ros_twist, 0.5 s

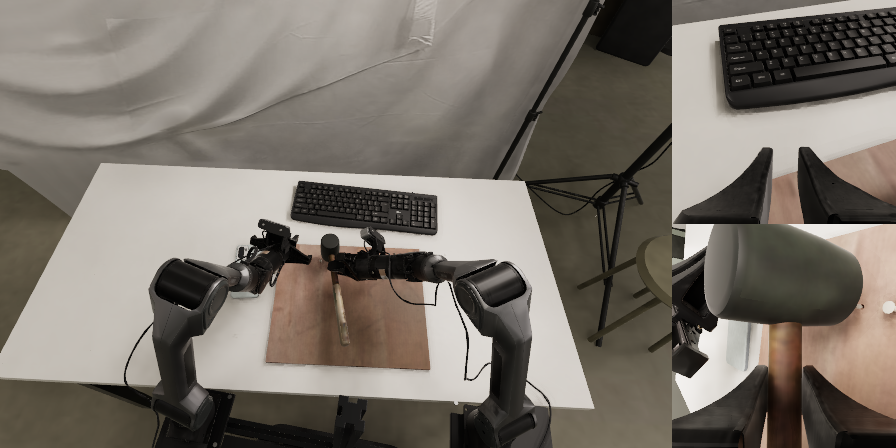R 346 28 80, 22 82 -52, 11 -55 -82, 19. L 427 150 79, 80 -27 -53, -32 -95 -1, 14. Camera -104 15 946, 56 2 -83, 5 -100 1

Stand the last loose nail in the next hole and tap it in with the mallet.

right_twist: {linear: {x: -0.014, y: -0.017, z: -0.042}, angular: {x: -0.10, y: 0.06, z: -0.01}}
right_gripper: {position: 0.000}
left_twist: {linear: {x: -0.001, y: 0.000, z: 0.000}, angular: {x: 0.00, y: 0.00, z: 0.00}}
left_gripper: {position: 0.014}
